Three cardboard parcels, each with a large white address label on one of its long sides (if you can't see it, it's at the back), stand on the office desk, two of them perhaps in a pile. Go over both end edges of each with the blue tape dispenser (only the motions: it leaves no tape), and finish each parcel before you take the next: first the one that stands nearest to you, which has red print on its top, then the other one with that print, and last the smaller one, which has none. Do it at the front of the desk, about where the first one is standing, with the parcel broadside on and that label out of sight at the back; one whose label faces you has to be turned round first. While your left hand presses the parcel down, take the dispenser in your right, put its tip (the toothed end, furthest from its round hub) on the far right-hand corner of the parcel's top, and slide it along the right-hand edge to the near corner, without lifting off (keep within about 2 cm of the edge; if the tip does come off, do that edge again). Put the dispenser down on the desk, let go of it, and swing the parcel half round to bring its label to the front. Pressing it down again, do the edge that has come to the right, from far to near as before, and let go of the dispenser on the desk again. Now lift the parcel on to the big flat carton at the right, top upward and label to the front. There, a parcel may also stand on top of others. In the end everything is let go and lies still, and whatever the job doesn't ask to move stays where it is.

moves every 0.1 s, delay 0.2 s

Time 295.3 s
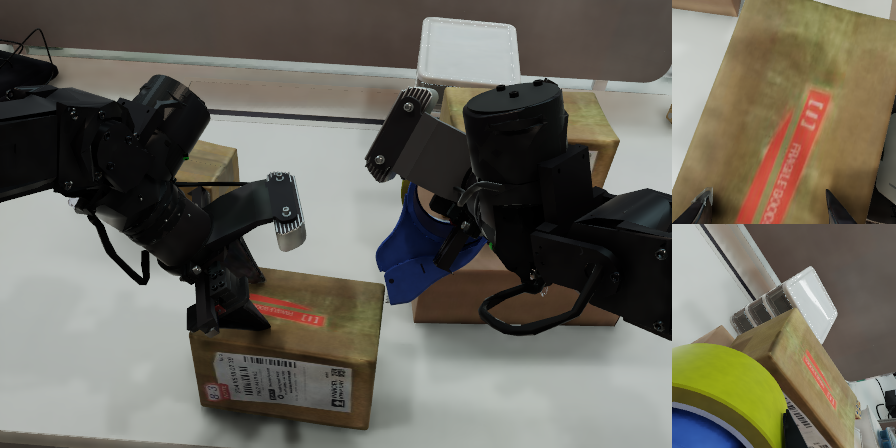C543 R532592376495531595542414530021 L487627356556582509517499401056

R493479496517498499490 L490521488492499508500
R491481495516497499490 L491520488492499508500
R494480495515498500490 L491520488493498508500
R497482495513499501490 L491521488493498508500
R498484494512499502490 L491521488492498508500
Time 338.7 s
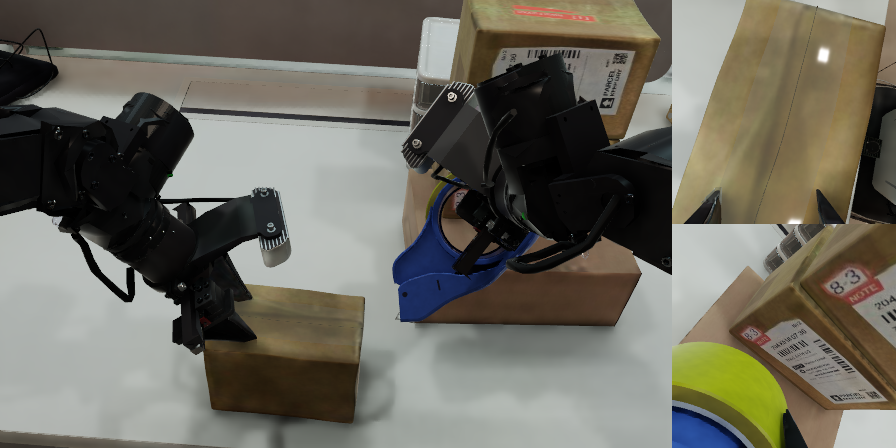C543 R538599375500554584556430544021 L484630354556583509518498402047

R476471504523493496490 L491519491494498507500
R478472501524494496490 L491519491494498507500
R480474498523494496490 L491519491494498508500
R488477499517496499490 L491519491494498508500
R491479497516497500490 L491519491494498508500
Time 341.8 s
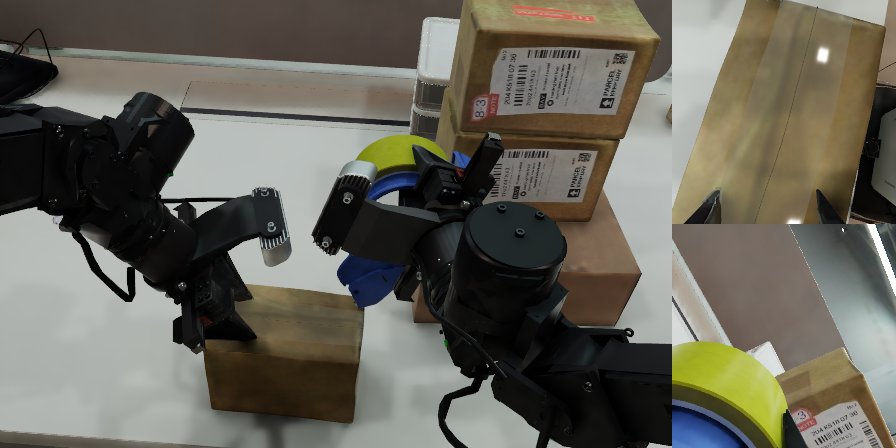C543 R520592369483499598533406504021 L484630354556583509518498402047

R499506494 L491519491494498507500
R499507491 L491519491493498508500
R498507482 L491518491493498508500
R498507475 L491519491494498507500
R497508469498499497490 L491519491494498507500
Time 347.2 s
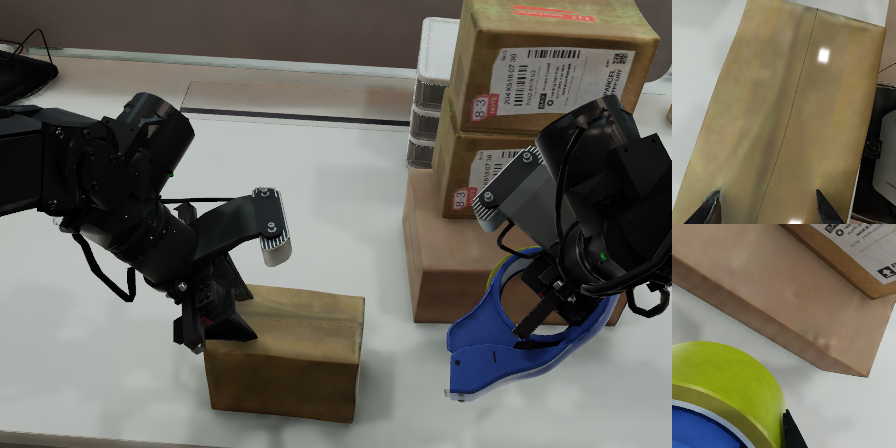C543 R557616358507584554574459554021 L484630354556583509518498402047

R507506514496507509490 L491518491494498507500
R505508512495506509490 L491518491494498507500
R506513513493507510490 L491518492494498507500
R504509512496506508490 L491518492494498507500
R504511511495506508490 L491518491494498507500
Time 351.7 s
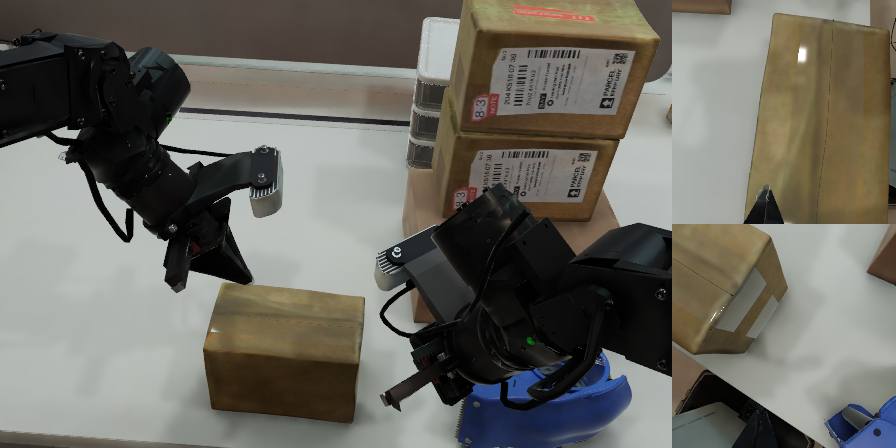C543 R522627340467586540582505557000 L483626364558581492500491400000

R483488508507501507500 L503499504498504497500
R484488508506501507500 L502498504499504497500
R484488507506501506500 L502498504499503497500
R485487507506501506500 L502498503499503497500
R488487508505501506500 L503498501499502497500
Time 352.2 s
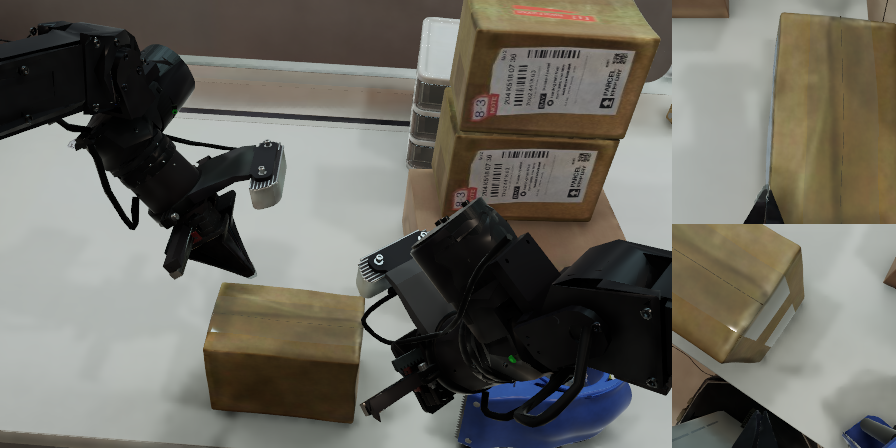C543 R518627339466584542582504558000 L483626366559580488494490401000

R490487510505501506500 L503497499
R491487509505501506500 L503497499
R491487509505501506500 L503497499
R491487509505501506500 L503497499
R491487509505501506500 L502497499
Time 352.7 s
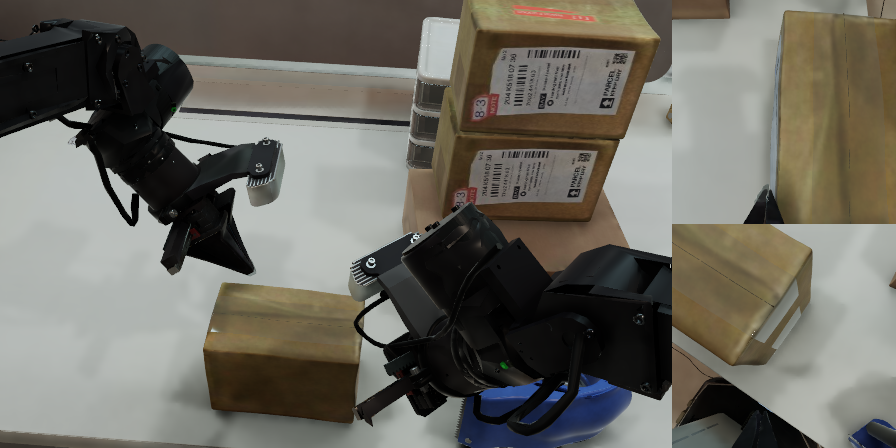C543 R518627339466584543581504558000 L483626367559579487493489401000

R493489507503501505500
R496492504502501503500
R498495502
R499498501
hold
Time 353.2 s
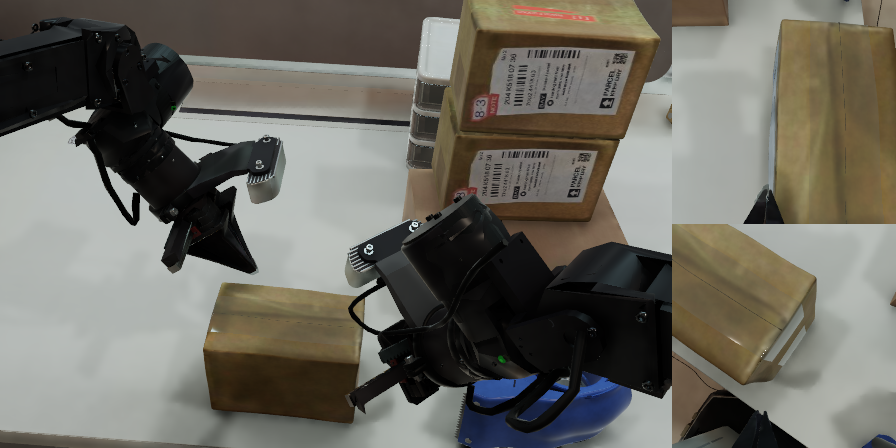C543 R516624341463580546582505557000 L484626366560579487493489401000

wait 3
R485502497505498503500 L503501504499503500500
R471503493510496506500 L505502508498506499500
R474504493509496505500 L504503505497506499500
R475507496510497505500 L504506503497506498500
R471512495512497506500 L505508506498507498500
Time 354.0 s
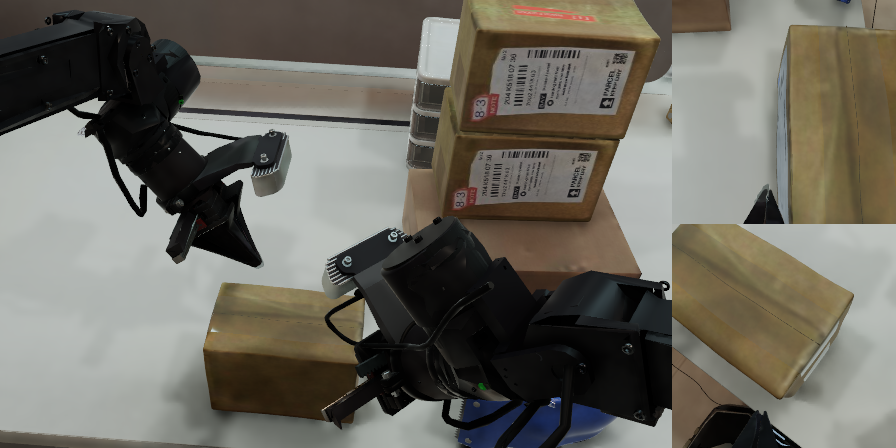C543 R507625339456573553579503562000 L485626369560577481487487402000

R474512494509497505500 L504509505498506499500
R478516501505499503500 L510517499499504499500
R479523506 L518524495
R483524504 L519523496
R491510513502502501500 L513513487498500501500
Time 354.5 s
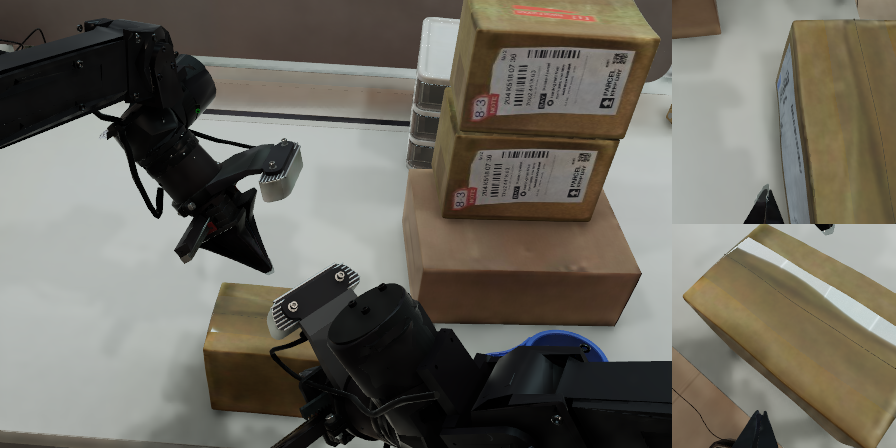C543 R495634339451565558577500564000 L490634369560576475479485403000

R496500523503504501500 L507506476496499501500
R504495519503497502500 L497498480497498498500
R512493510504489502500 L490493489499497494500
R516491510506484504500 L486493488498495490500
R515490512507482505500 L487492488499493487500
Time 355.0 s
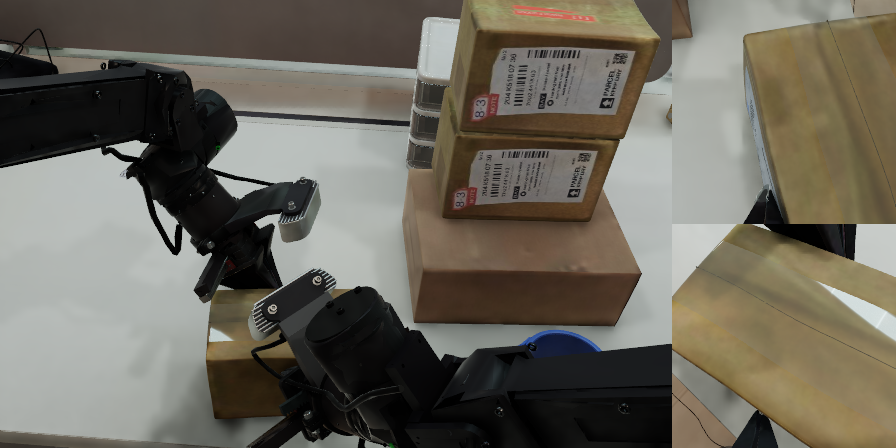C543 R495635343446564555573502569000 L490637364562575476481484403000

R513491514506480504500 L490491485503491486500
R511493515505478503500 L491491482506489487500
R507495515501480503500 L496491481507485489500
R502497514498483503500 L499491483507482490500
R497500509492487502500 L503492487508480492500
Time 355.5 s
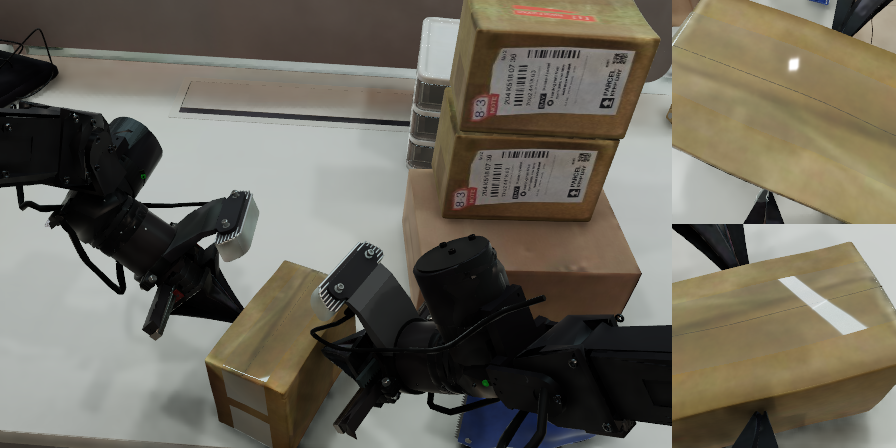C543 R504633352430559540551503586000 L481636355576565495500492400000

R496503506487490501500 L505492490508480494500
R494503504486492500500 L507493493506479497500
R493503502487493500500 L507494496505477498500
R491503501487493499500 L508495498503475498500
R490504501486492498500 L509495499503475498500
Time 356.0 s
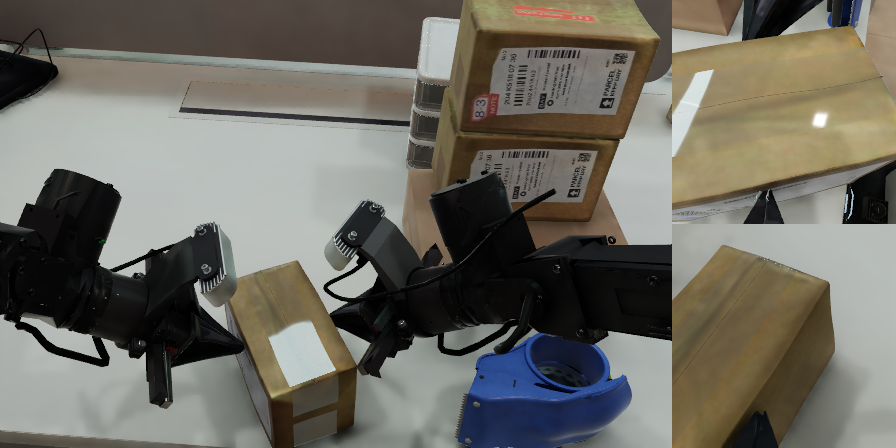C543 R503633360427564524544517588000 L483634347576560524531500405000

R490504499486489496500 L511494501502475499500
R490504497486486494500 L511494502501474500500
R490504495487482493500 L510495504500475501500
R491504493487479493500 L509496506500476501500
R489504492489477494500 L511497508500480501500
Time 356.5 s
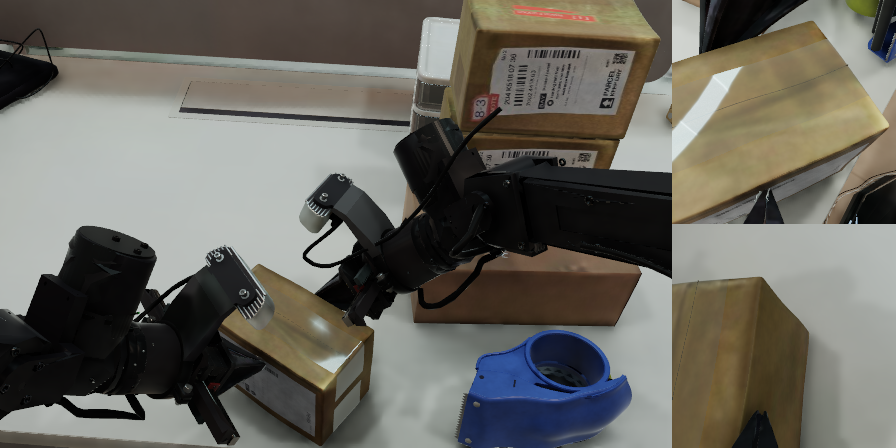C543 R498634365431572505534527590000 L488634343563563545558501418000

R488504492490477495500 L513498510501482501500
R483507489492485497500 L518502512501486501500
R479510486493493499500 L522505514502489501500
R478503499496496501500 L524498503502493498500
R480498511497497502500 L525488493504496495500
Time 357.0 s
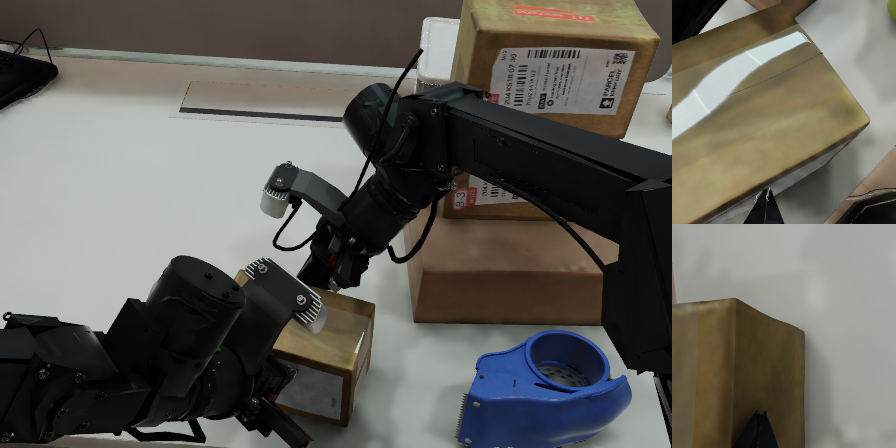C543 R492636369438577485515531594000 L497638343550569553571502430000

R490498509497499501500 L518487494503498495500
R512492502496505497514 L499488494501501499514
R527487498495511493507 L484484494501504502506
R534484497495515490509 L480482494500508503511
R534485497496517490505 L479485496499510505508
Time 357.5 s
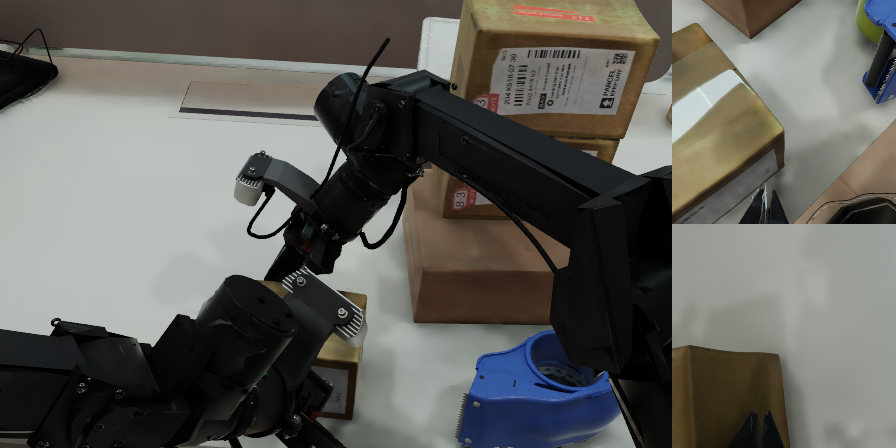C543 R491634373440579486520532593009 L501633338554567552569500428007

R537493494495517489515 L479486500499510505520
R538497492495516489511 L481485502500510505514
R526498494496511493505 L487491502501507503507
R527499493497510494511 L489492505501506503515
R534502491496511493511 L488491508500506503514
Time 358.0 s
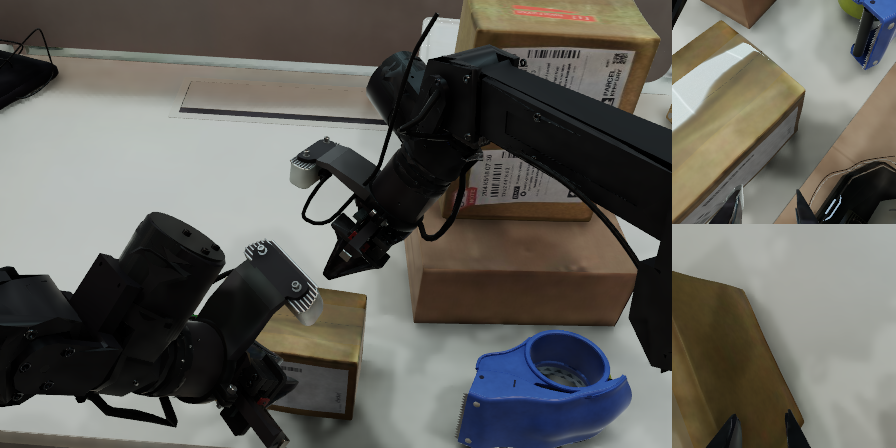C543 R508630371452588497549530582026 L492627337557572540557501418031

R534501492497511493506 L489489509501506503507
R535501493497511494505 L490492508500507503508
R537502491497511494500 L490494509500507503507
R538502490497510493500 L490493511500507503500
R524501493498506496500 L494495507501505502500
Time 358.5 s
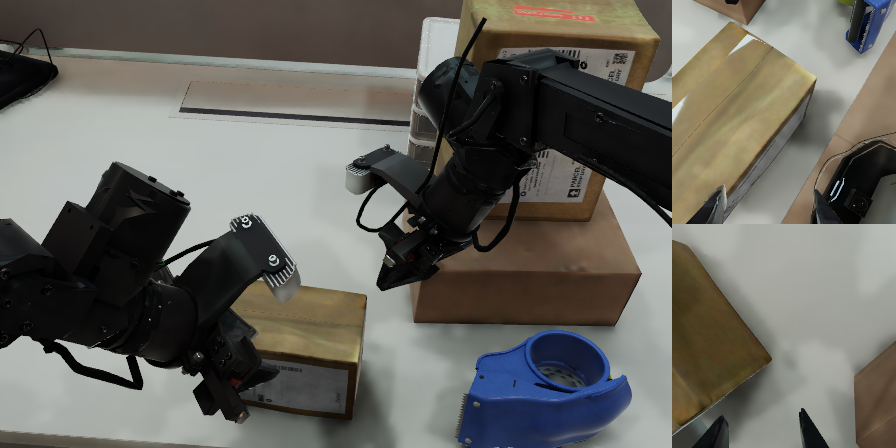C543 R525631368462592501565526571038 L487623341558575532548501412048

R524503491497506496500 L495496508501505502500
R530504488497508495500 L494496511500506503500
R538503488497510494500 L492495514500507503500
R525501493498506496500 L495497508501505502500
R524503491497506496500 L497499507501505502500
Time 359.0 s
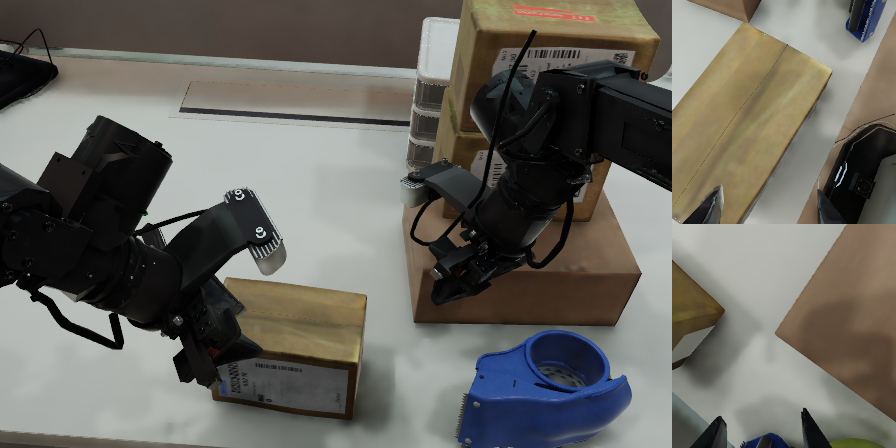C543 R539631365470595504576521561038 L484620345558577525539500408048

R529504486496507495500 L498498511500506502500
R535503487497509494500 L496498513500506502500
R525502490497506496500 L497498508500505502500
R519503490497505497500 L499499507500504502500
R518504489497505497500 L500500507500504502500
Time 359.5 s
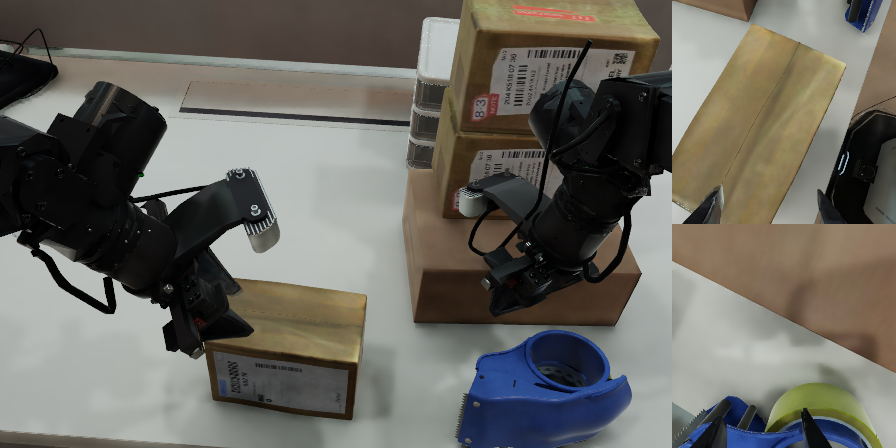C543 R551632362477597506584516552038 L483620349558579519532500405048

R518503490497505497500 L500501507501503502500
R515502492497504497500 L500501506501502501500
R511502491497503498500 L500500506501502501500
R510502491497503498500 L500500505
R509502491497503499500 L500500504501501501500
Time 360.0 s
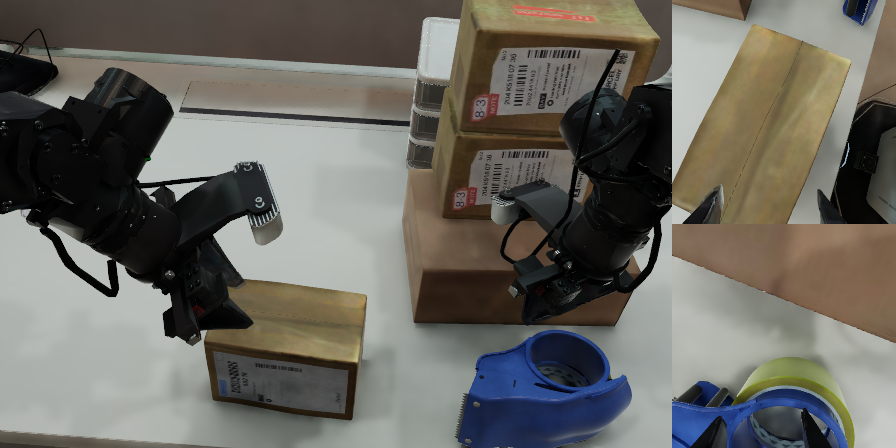C543 R558633359483598506588513546038 L483620351558580515526500403048

R509502492497502499500 L500500504500501501500
R508502492497502499500 L500500505
R508502492497502498500 L500500504501501501500
R505502492497501499500 L499500503
R502501493 L499500503
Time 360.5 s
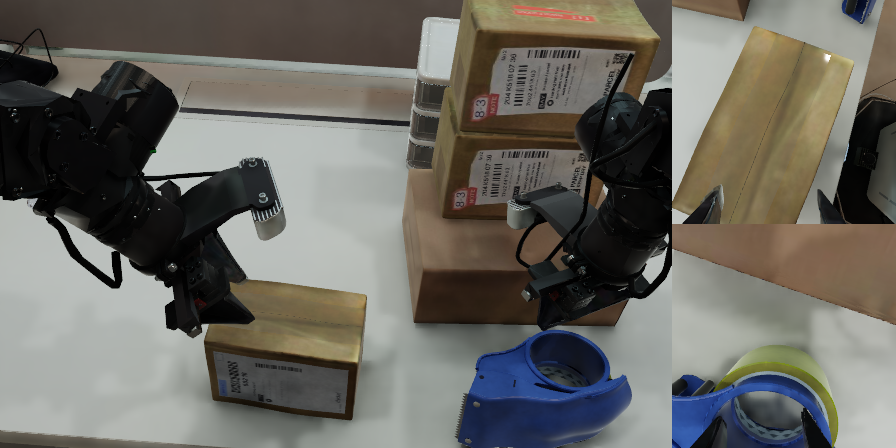C543 R561633358485599506589511543038 L484620352557581514524499403048

R501501493 L500500502
R501501493 L500500502
R500501494 L499500503
R500501494 L499500503
R500501495 L500500502
R500501497
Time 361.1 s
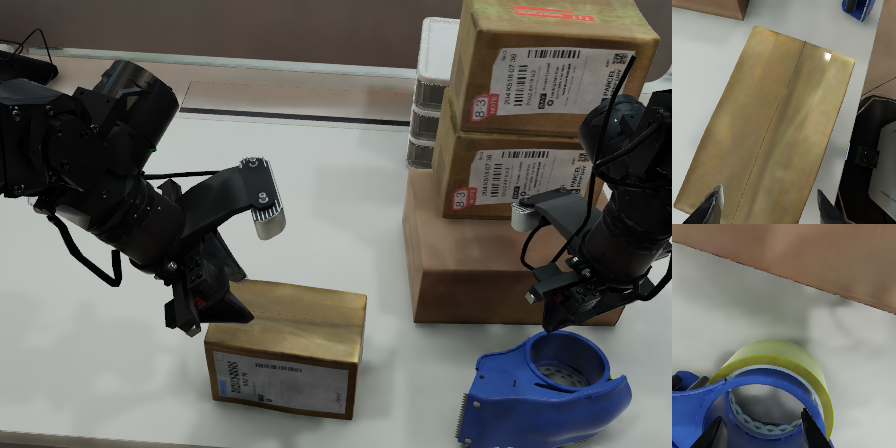C543 R562633357486599505590511543038 L484620352557581514524500403048

L499500502
hold
hold
R511501496500501499500 L503511507499505501500
R522502493500502497500 L506522514498509503500
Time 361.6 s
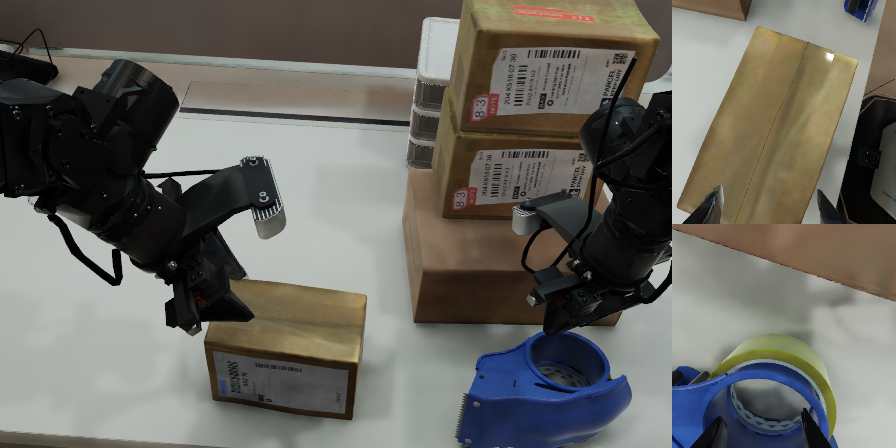C543 R562634356485599503590512542038 L484620353557581514523500403048

R527507493500503496500 L505524509498507502500
R526512493500502496500 L503516502500504500500
R514519498500500497500 L499513496498501500500
R504523503 L496516492495500503500
R498526505 L493518490493500504500
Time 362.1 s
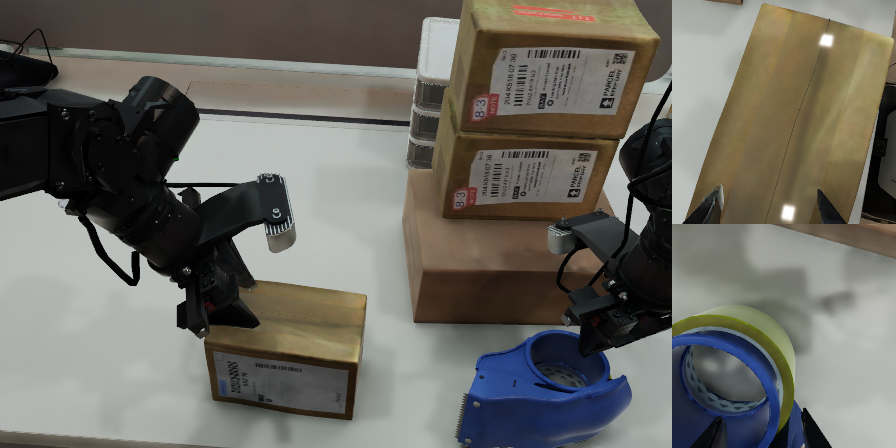C543 R572638352489599502592510537038 L484629357555583509517500402048

R498528504 L490521488492499506500
R498524505 L491519488493499506500
R499520505 L491519488493499507500
R500511504501500499463 L491518488493499507500
R501505502501500499463 L491518488493499507500
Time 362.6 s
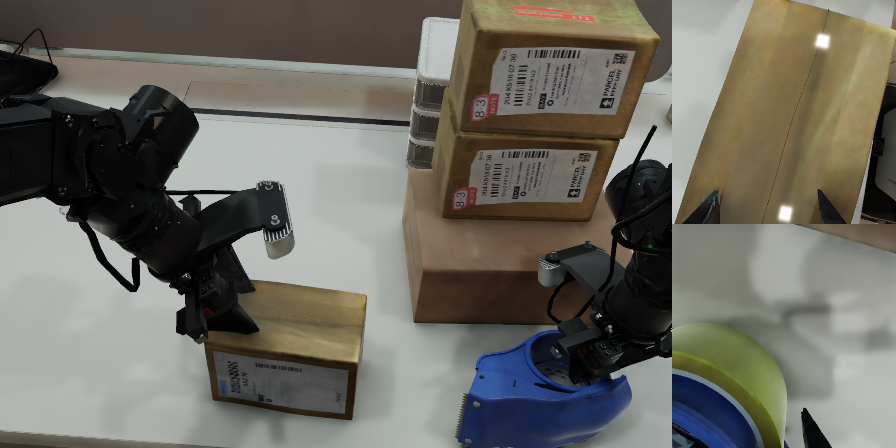C543 R571649353489599503592509539030 L484630356555583508517499401048

R501503501500500499478 L491518488493499507500
R500503501500500499480 L491518488493499507500
R500503501500500499480 L491518489493499507500
R500503501500500499480 L491518489494499507500
R500502501 L491518488494499506500
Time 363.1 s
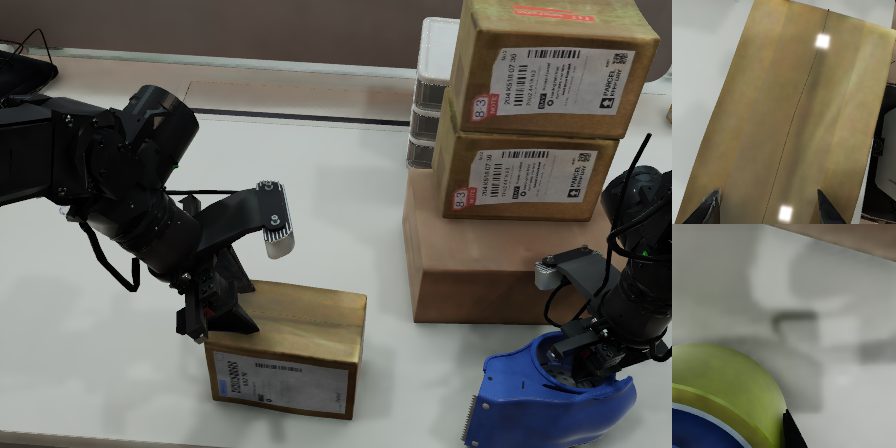C543 R571650353489599503592509539021 L484630356555583508517498401048

R501503501 L491518488493499507500
R501496501 L491518488493499507500
R500490501 L491518488493499507500
R498477505506497497490 L491518488493499507500
R495465509513495496490 L491518488493499507500
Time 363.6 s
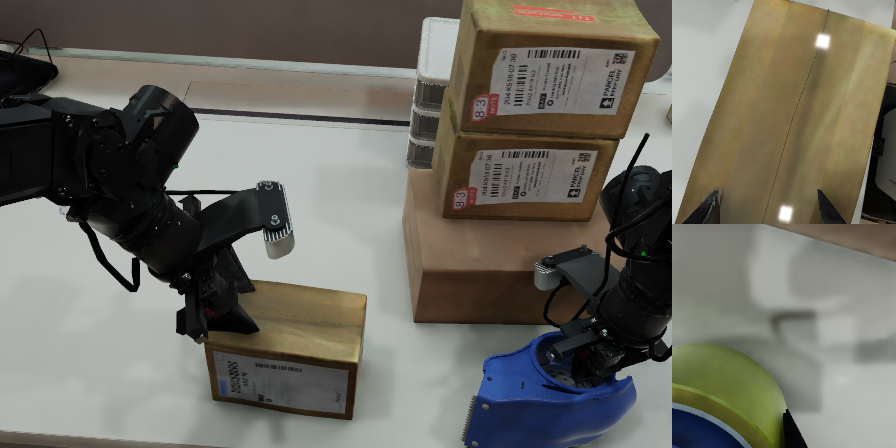C543 R571648354491600504592507539021 L484630356555583508517499401048

R495470508512495497490 L491518488493499507500
R494471510512495496490 L491518489493499507500
R492467512514494495490 L491518489493499507500
R492470512513495496490 L491518488494499507500
R491470513514495496490 L491518488494499506500
